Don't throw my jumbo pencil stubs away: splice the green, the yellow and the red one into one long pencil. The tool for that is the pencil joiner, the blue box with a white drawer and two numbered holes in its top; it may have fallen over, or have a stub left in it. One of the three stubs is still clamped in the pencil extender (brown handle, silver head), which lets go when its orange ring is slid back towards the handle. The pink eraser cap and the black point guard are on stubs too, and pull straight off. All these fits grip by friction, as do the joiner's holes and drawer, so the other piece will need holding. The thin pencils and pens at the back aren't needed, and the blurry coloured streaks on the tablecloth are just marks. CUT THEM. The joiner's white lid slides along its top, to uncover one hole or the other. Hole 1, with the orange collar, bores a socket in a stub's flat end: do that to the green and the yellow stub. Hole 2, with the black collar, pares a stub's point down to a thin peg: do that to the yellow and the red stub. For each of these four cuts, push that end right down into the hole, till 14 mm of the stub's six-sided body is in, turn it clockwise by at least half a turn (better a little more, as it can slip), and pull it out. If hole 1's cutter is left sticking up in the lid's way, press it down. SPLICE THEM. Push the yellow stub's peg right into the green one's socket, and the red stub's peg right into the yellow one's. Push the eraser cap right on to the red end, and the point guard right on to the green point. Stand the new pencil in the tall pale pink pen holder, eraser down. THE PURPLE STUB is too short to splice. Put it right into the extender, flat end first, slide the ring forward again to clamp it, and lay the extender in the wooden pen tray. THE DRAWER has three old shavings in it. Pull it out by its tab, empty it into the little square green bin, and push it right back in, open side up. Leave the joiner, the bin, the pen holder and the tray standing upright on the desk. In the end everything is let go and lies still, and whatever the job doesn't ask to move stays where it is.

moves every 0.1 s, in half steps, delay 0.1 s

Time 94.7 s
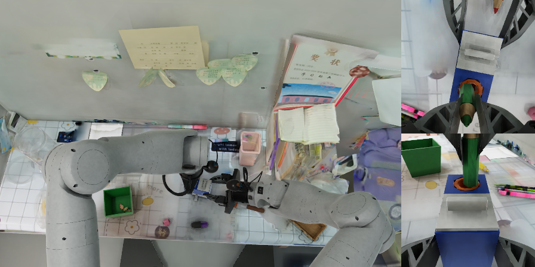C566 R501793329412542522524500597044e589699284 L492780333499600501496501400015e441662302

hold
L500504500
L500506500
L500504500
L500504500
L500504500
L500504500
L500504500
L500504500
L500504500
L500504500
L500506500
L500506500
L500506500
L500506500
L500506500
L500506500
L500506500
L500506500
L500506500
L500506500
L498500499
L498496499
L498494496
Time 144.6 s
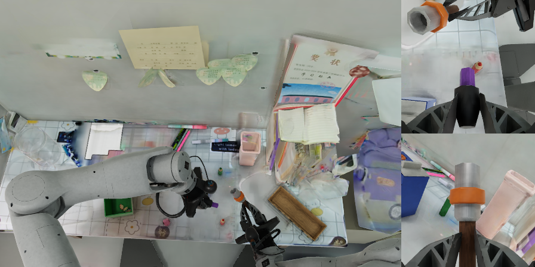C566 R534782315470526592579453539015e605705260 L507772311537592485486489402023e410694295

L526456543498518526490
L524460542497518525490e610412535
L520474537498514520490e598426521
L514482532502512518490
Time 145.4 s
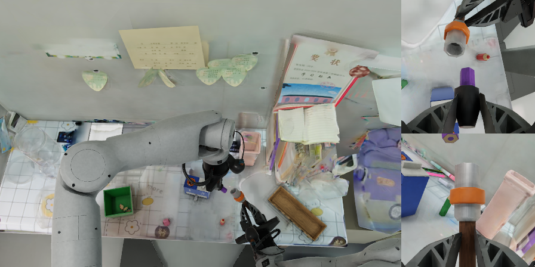C566 R534782315470526592579453539015e605705260 L513763322507596474472477407023e442675305

L508500513499506509490
L509500511500506507490e548482495
L509498511500504507490e547480492
L507496515501504508490
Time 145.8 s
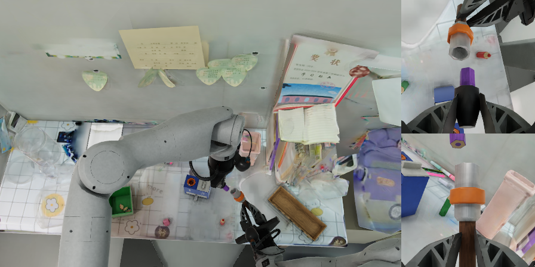C566 R534782315470526592579453539015e605705260 L515763323500596472470473408023e450673305

L509496509501504506490
L508502503
L504504501
L506504499499500502490
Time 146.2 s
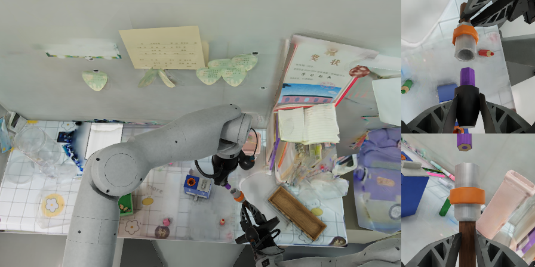C566 R534782315470526592579453539015e605705260 L516763325497596472469473409023e456672304

L506506499e521494495
L507508497e521492495
L504504501
L507502500502502501490
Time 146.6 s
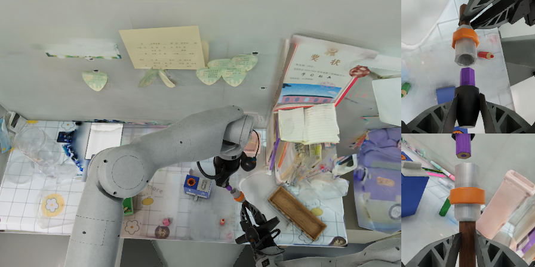C566 R534782315470526592579453539015e605705260 L517765324496596472469472409023e459672304

L508504499
L507504497
L503504500
hold
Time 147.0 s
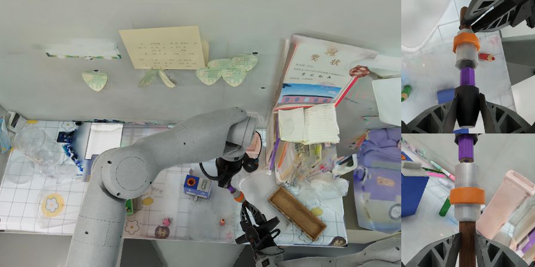C566 R534782315470526592579453539015e605705260 L519765324495596472468472409023e460672303

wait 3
L501502498
L505504496
L506504495
L505504496502498501490
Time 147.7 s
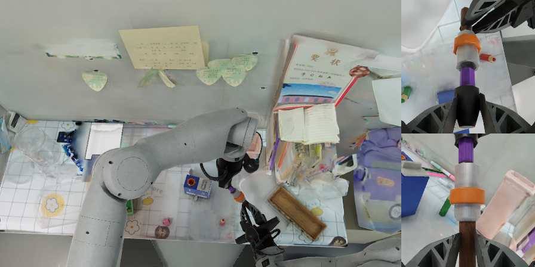C566 R534782315470526592579453539015e605705260 L519766324495596472468472409023e461672303

L504504498
L505504494
L506504492
L507504493
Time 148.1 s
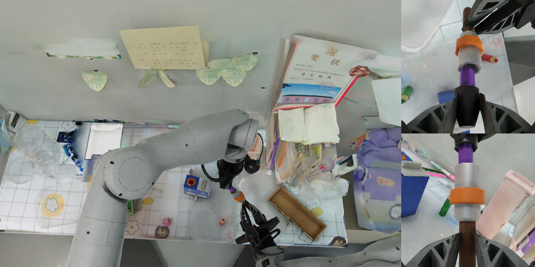C566 R534782315470526592579453539015e605705260 L520767324495596473469473409023e461673303

L509504491
L510506490e512496497
L510508490e514498495
R494494501 L509504491
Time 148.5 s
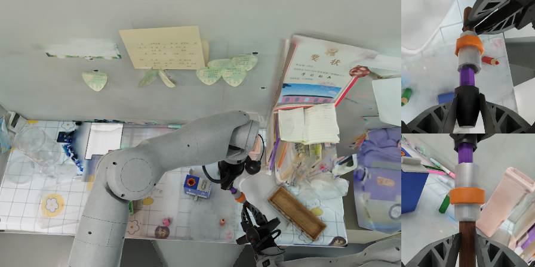C566 R535783314471527592579453539015e605705260 L520768323495596474470473408023e462673303

R493492503 L510504490
R493492503 L511506488
R493492503 L512508487
R492492504 L500500500500500500490
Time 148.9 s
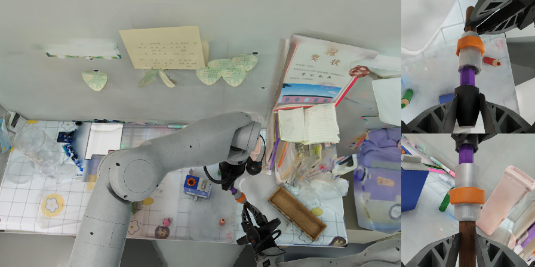C566 R535783314471528592579453539015e605705260 L521769323495597474470474408023e463673303

R491490506 L500500500
R491490506
R492492504
R492492504 L501500496
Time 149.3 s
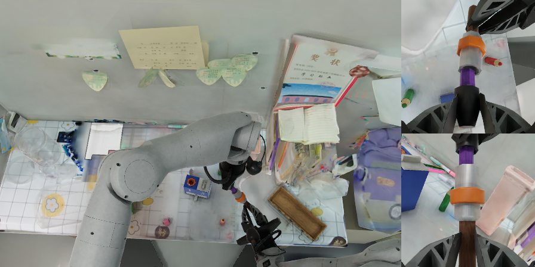C566 R535783314471528592579453539015e605705260 L521769324495597475470474408023e463673303

R492492504 L501500496
R492492504 L498498499
R492492504 L496494499
R492492504 L494494501497502498490
R493494503 L497494500494502495490
R496496502 L498496499494502495490
L498500499492502494490
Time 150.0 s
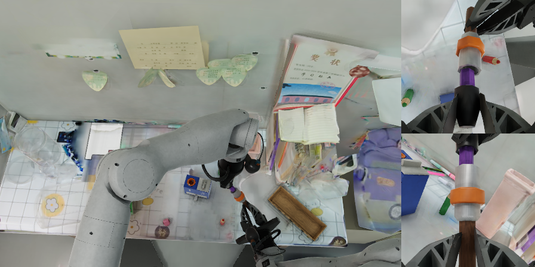C566 R534782315471527592579453539015e605705260 L520768324496596473468473409023e463673303

L500500497492502494490
L500500497492502494490
L500500497495502496490
hold
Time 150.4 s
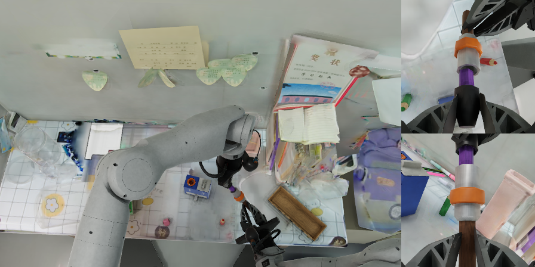C566 R534782315471526592579453539015e605705260 L520768324499595468465470411023e462674303

hold
hold
L497496500
L493492503
L494490501497500498490
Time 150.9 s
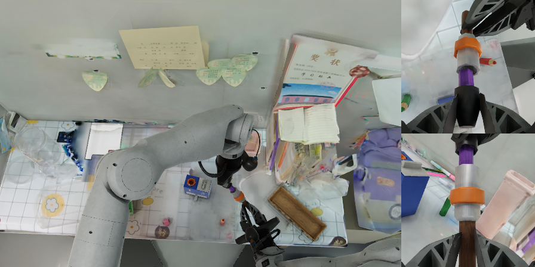C566 R534782315470526592579453539015e605705260 L520768324499595468465469412023e461674303

L497488498
R502504497 L499492502
R502504497 L500494503
R502504497 L500496503
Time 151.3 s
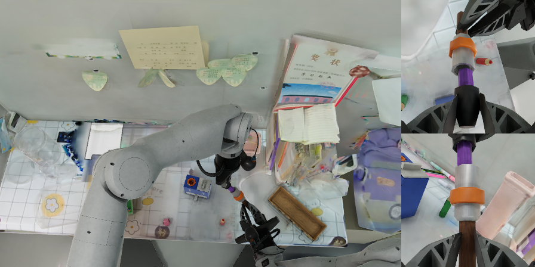C566 R534781315470526592579453539015e605705260 L519767324500594466464468412023e460674303

R502504497 L499496504
R502504497 L499496504
L499496504
L500496503
L500496503
L500496503
L500496503
L500496503
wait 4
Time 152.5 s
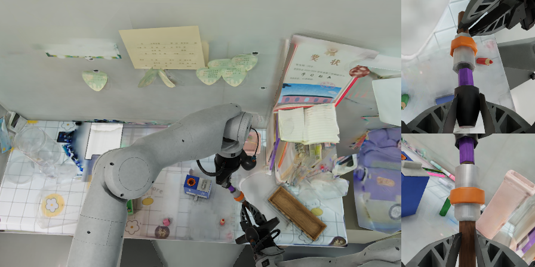C566 R534782315470526592579453539015e605705260 L519766324500594466464468412023e460674303

hold
R500496503501498498490
R502494504504496495490
R502494504504496495490
R500496503
R499494504
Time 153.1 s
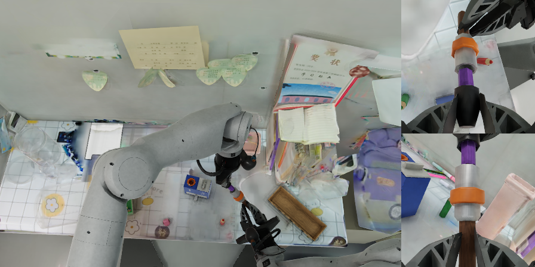C566 R534781315469526591577451540015e605705260 L519766324500594466464468412023e460673303

R496494505e506500485
R496494505e506500485
R499494504
R498494503
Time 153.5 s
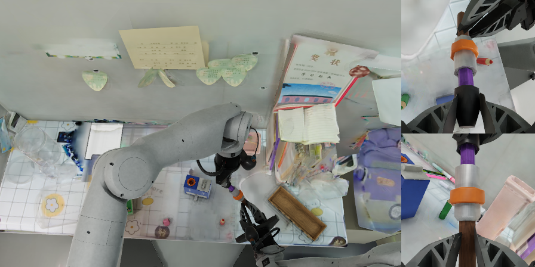C566 R533780316469526591577451540015e606704258 L519766324500594466464468412023e460673303

R498494503
R498494503
R499496504
R499498504
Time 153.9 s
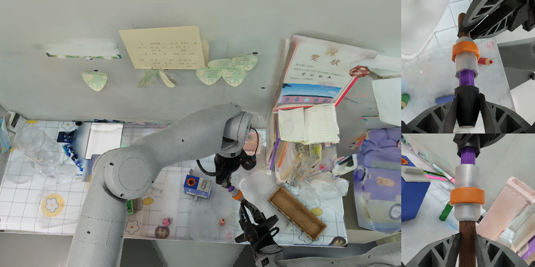C566 R533780316469526591577451540015e606704258 L519766324500594466464468412023e460673303

R500498503
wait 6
R496494505
R494492508
R493492507
R494492505
R491492506
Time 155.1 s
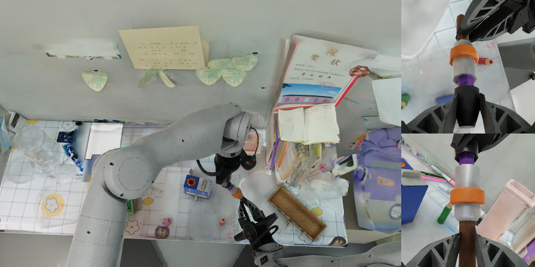C566 R532779317469526592577450540015e606704258 L519766324500594466465468412023e460673303

R492494504
R492494504
R492494504
R495494504
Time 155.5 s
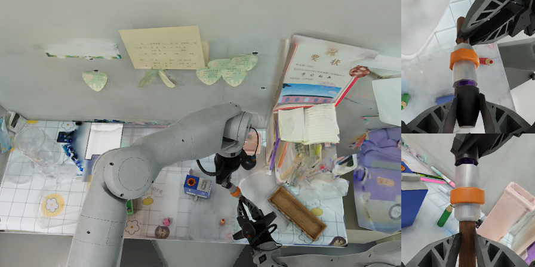C566 R531778318469526592577450540015e606704259 L519766324500594466465469412023e460673303

R496496502e503502492
R496496502
R496496502
R497496500
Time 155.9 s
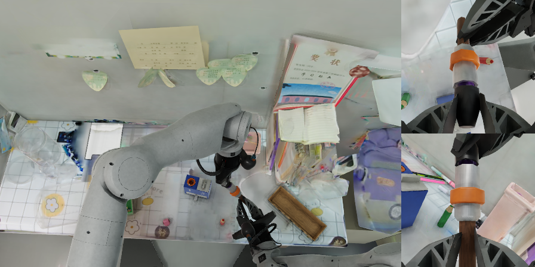C566 R531777318469526591577450540015e606704258 L519766324500594467465469412023e460673303

R497496500
R497496500
R497496500
R497498500
R497498500
R497498500 L500500497498502499527
L500500497498502499527
L500502500500500500518
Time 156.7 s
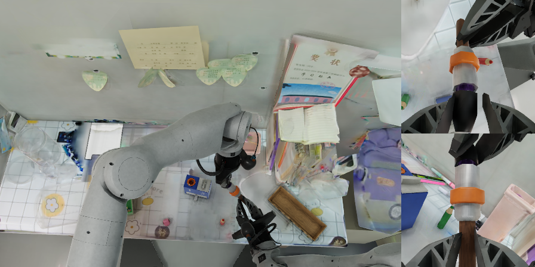C566 R530777318469525592577450540015e606704258 L519766324500594466464468412038e460673303

hold
hold
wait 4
L500500503496494485500
L502502501491488471500
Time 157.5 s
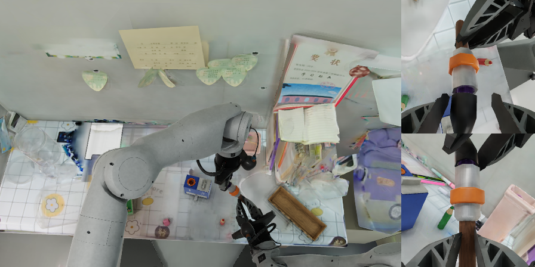C566 R530777318469526591577451540015e606704258 L520766324502594466464469412048e459674304

L498502499487484466500
L501502496489484465500
L501502496489486465500
L500502497487486463500
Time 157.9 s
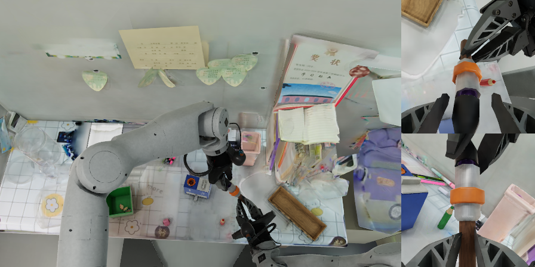C566 R530777318469526591577451540015e606704258 L521766324528588461465471411048e445678306

L500502497487484463500
L500504497487484466500
L500504497487486466500
L501502496489486465500
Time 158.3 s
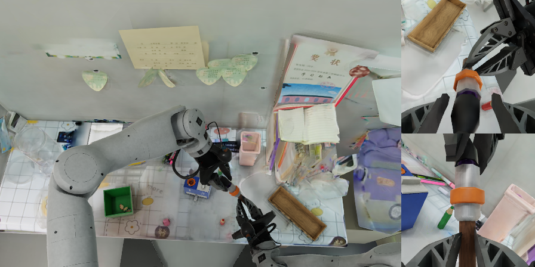C566 R530777318469526591577451540015e606704258 L522766324553574458467473410048e432685305

L502508494492490480500
L503512492495496494500
L510508493
L512508494
